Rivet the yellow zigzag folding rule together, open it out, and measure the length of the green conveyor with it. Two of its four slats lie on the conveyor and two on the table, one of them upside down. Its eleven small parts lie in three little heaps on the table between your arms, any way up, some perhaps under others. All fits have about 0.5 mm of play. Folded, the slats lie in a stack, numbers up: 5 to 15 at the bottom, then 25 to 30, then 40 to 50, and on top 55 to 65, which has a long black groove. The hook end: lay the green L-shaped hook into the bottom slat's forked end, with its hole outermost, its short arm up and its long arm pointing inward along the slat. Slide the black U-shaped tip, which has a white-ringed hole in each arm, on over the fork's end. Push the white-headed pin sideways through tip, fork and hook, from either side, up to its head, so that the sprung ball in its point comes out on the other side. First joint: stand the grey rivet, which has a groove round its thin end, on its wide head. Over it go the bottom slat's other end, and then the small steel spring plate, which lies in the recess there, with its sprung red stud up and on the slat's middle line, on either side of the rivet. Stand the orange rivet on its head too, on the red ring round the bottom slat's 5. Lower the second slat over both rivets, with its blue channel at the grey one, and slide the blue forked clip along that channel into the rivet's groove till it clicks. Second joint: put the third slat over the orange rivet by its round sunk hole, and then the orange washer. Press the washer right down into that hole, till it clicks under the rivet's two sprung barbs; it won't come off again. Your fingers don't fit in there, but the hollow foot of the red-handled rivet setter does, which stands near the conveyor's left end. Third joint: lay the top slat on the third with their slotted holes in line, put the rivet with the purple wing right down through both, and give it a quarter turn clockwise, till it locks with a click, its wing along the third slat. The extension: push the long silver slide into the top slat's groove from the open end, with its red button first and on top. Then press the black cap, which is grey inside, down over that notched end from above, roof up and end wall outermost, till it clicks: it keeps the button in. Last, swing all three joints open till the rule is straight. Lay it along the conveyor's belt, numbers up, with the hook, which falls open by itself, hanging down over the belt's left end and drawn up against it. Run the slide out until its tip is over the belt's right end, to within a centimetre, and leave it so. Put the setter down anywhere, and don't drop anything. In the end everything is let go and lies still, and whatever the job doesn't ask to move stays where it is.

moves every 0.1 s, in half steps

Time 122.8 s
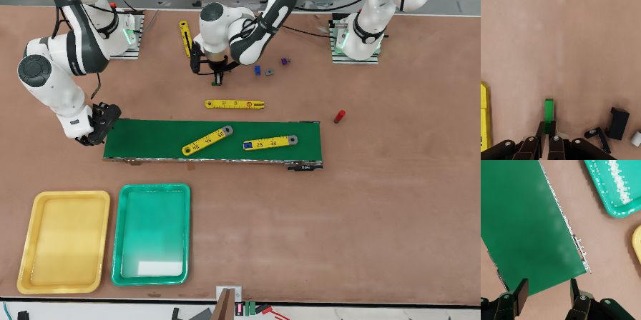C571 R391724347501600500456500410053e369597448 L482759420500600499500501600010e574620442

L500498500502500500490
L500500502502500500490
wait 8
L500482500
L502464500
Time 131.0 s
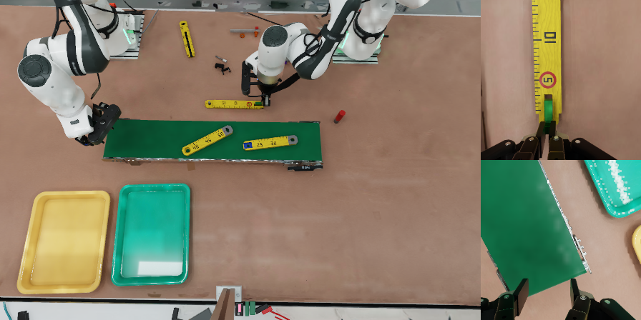C571 R391724347501600500456500410053e369597448 L526756396500600498503502600010e596605440

L496496498
hold
hold
hold
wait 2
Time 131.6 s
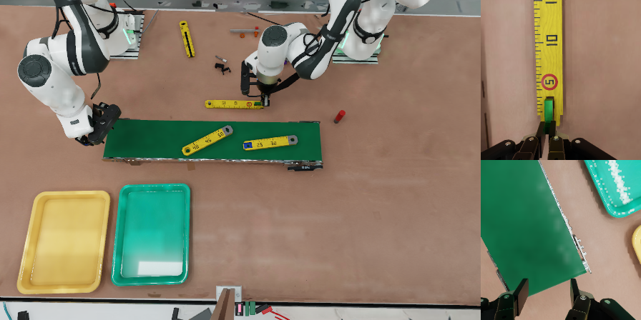C571 R391724347501600500456500410053e369597448 L526756395499600498503502600010e596605440

hold
hold
hold
hold
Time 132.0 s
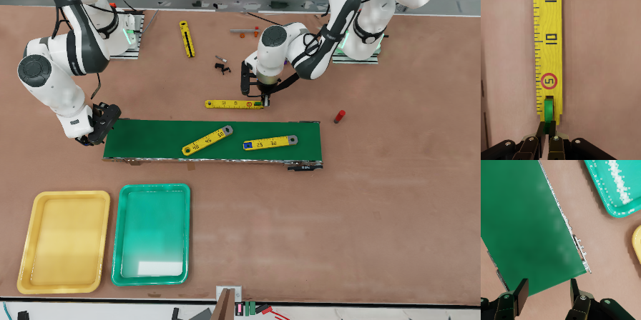C571 R391724347501600500456500410053e369597448 L526756396500600499503501600010e596606440

L500506500
L500510500
L500510500
L498508500
L498506498
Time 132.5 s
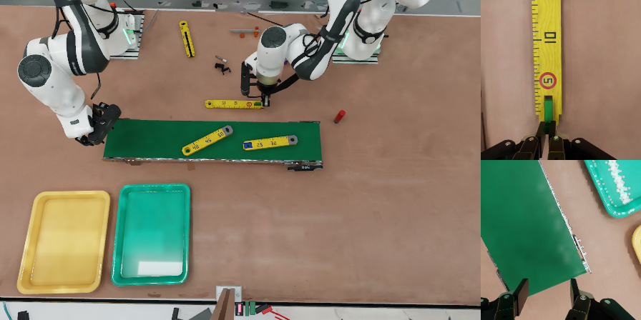C571 R391724347501600500456500410053e369597448 L526757396500600499503501600010e595606439

L498504498
L498504498
hold
hold
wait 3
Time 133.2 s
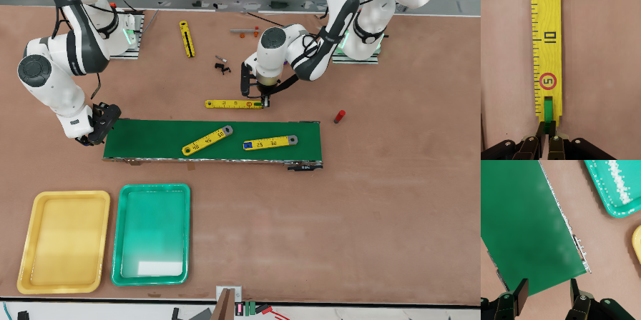C571 R391724347501600500456500410053e369597448 L526758396500600499503501600010e595606439

hold
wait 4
L500502500
L500506500
L500510500
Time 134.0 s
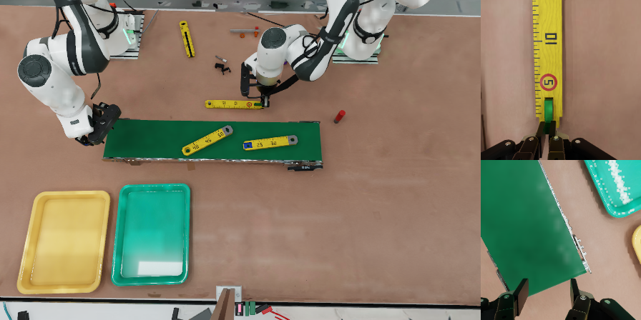C571 R391724347501600500456500410053e369597448 L526758395500600498503502600010e595606439

L500514500
L500514502
L500510502
L500506502
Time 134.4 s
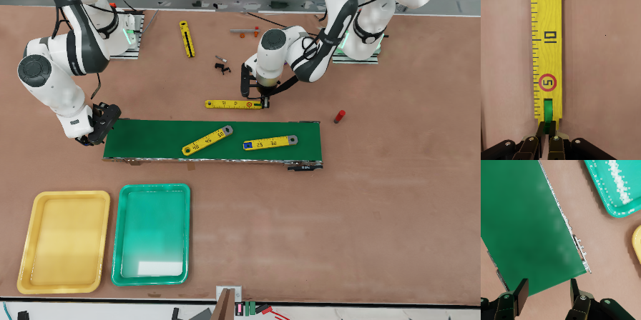C571 R391724347501600500456500410053e369597448 L526759396500600498503502600010e594607438

hold
hold
hold
L500502500500500500514
L500502500500500500508
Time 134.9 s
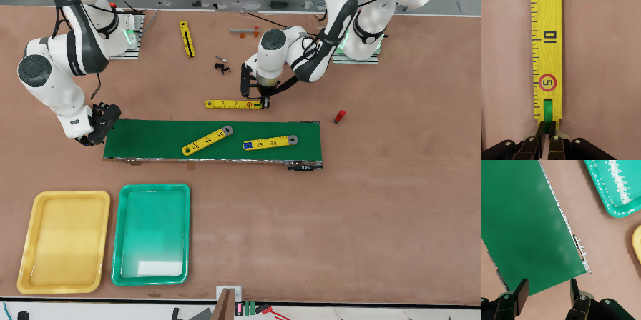C571 R391724347501600500456500410053e369597448 L526759396500600498503502600014e594607438

L500502500500500500508
hold
hold
hold
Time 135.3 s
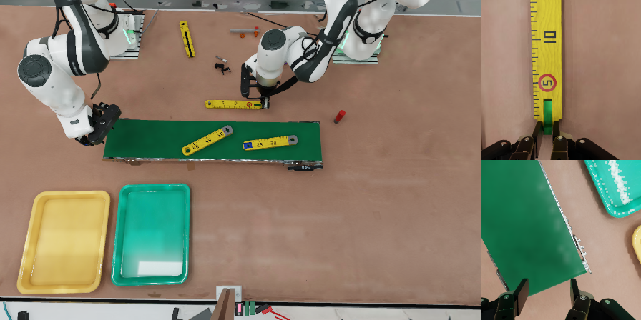C571 R391724347501600500456500410053e369597448 L526759396500600498503502600017e594607438

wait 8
L500480500
L500460500
L500444504500498500500
L504430508500496498500
L500430522502484498537
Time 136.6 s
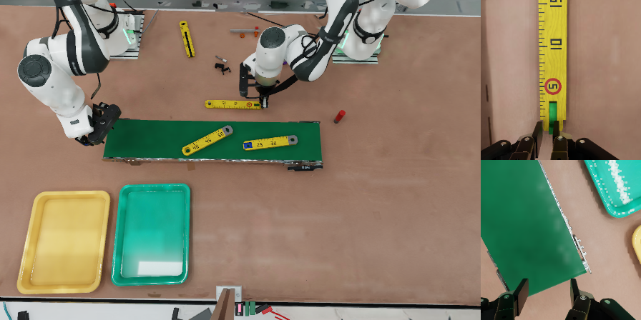C571 R391724347501600500456500410053e369597448 L524757394499600497503503600017e595606439

L495436534502474498537
L485450546502462500536
L479464554502454500523
L477474556502450500512
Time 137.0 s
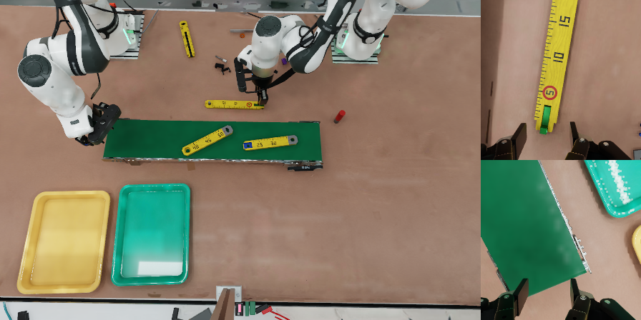C571 R391724347501600500456500410053e369597448 L521751397499600496486504599054e596604443

L479478554502448498500
L479480550502448498500
L479480544502446498500
L477482542502446498500
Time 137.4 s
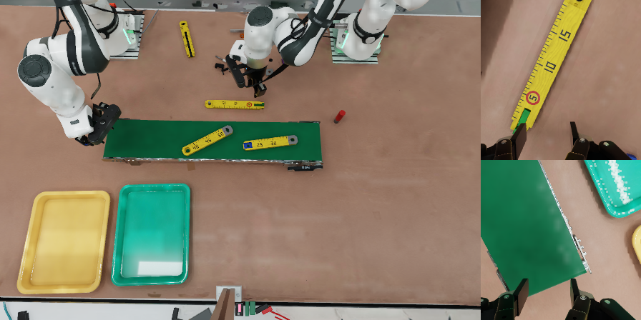C571 R391724347501600500456500410053e369597448 L516750405500600496460504592055e595604445

L477482542502446498500
L475486542502448498500
L475488542502448498500
L473490543502448498500
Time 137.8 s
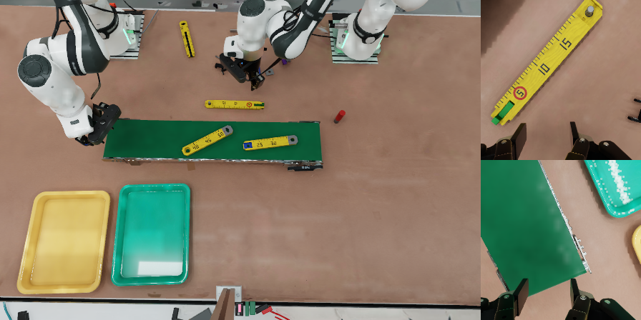C571 R391724347501600500456500410053e369597448 L511748411500600495434504575055e593604448

L473494543502446498500
L471496543502446498500
L471498543502448498500
L469498541500448498500
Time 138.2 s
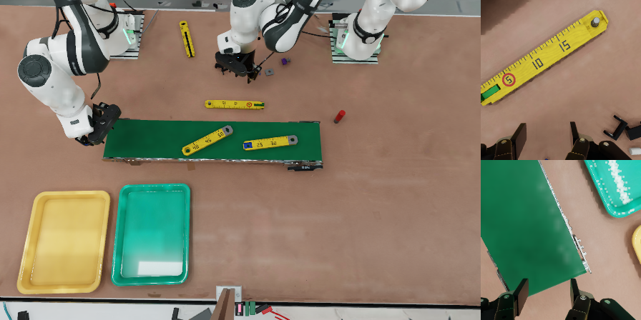C571 R391724347501600500456500410053e369597448 L506747417501600494416504554055e591605451

L469498541500448498500
L469498541500448498500
L469498539500448498500
L471498539500446500500
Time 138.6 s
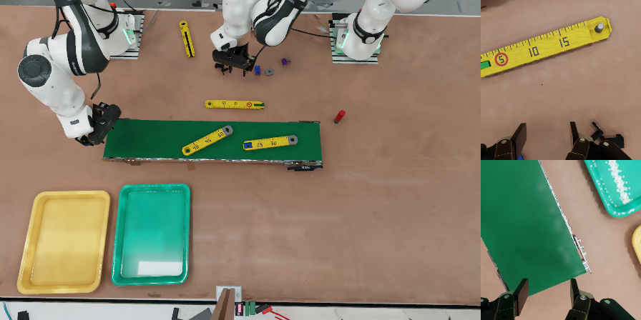C571 R391724347501600500456500410053e369597448 L500747424501600493404503529055e588606453

L471498537500446500500
L471498539500448498500
L471496539500448498500
L469496539500448498500
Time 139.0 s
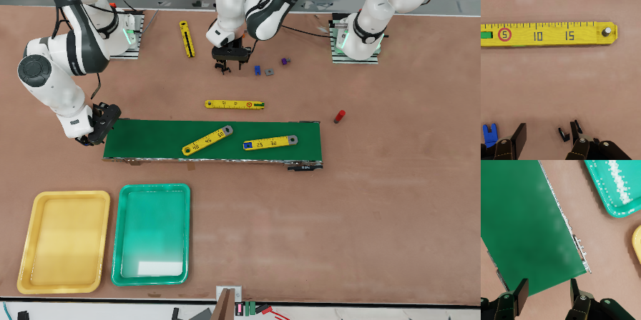C571 R391724347501600500456500410053e369597448 L495747429501600492400501501055e585607455

L467498539500448500500
L469500539500448500500
L471502539502450498500
L475512534502456498500
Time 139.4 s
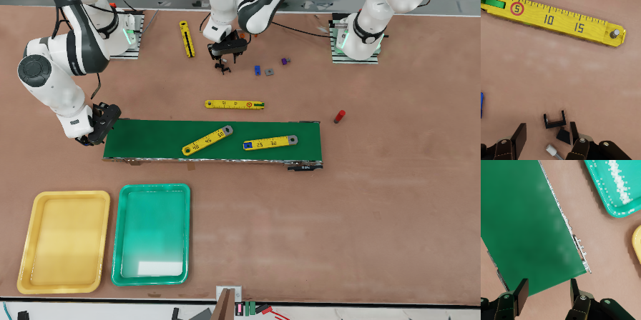C571 R391724347501600500456500410053e369597448 L490747435502600490403499476055e582609458

L479516528502462498500
L486516520502472498500
L494520512504482496500
L498520506504490496500
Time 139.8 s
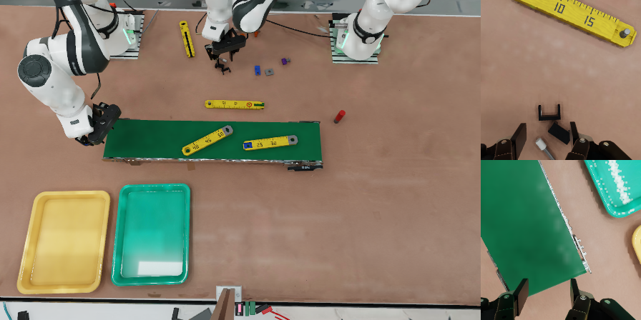C571 R391724347501600500456500410053e369597448 L488750438503599490407499463055e579611459

L500518504504494498500
L502518504504496498500
L500514506504496500500
L498514506
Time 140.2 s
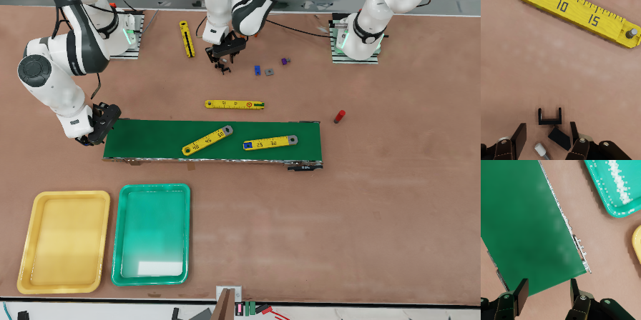C571 R391724347501600500456500410053e369597448 L488752437504599490407500462055e578612459

L498516506
L498512506
L498508506
L498504506
